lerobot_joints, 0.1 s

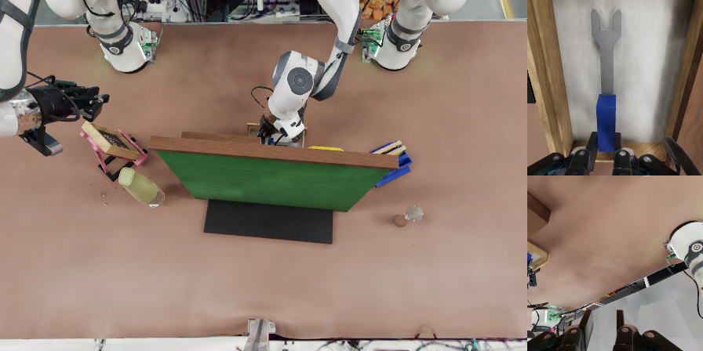R joints -119 -28 106 -90 40 53 29, 426 -383 395, -64 35 -68, -57 -81 13, 26. L joints -72 32 18 -115 -51 153 -99, 381 1 54, -2 -31 -95, 100 -8 1, 17. Camera 870 30 1042, -34 -1 -94, 0 100 -2
{"right_j1.pos": -119.0, "right_j2.pos": -28.3, "right_j3.pos": 106.3, "right_j4.pos": -89.9, "right_j5.pos": 39.9, "right_j6.pos": 52.8, "right_j7.pos": 28.6, "right_grip.pos": 30, "left_j1.pos": -72.0, "left_j2.pos": 31.9, "left_j3.pos": 18.2, "left_j4.pos": -115.1, "left_j5.pos": -50.5, "left_j6.pos": 153.3, "left_j7.pos": -99.0, "left_grip.pos": 20}

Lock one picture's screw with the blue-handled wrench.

{"right_j1.pos": -119.0, "right_j2.pos": -28.3, "right_j3.pos": 106.3, "right_j4.pos": -89.9, "right_j5.pos": 39.9, "right_j6.pos": 52.8, "right_j7.pos": 28.6, "right_grip.pos": 30, "left_j1.pos": -75.6, "left_j2.pos": 26.3, "left_j3.pos": 22.7, "left_j4.pos": -116.9, "left_j5.pos": -44.3, "left_j6.pos": 148.9, "left_j7.pos": -104.8, "left_grip.pos": 0}
